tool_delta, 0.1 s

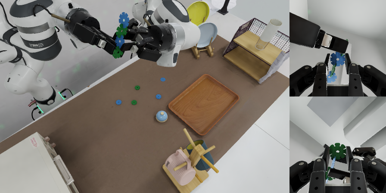R -75 324 353, 69 -5 -72, 54 70 46, 32. L -57 302 360, -66 -44 -61, 55 26 -79, 32. Camera 957, 0 83 55, 100 1 0

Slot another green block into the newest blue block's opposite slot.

R496498498500499498469 L509505501499500496468
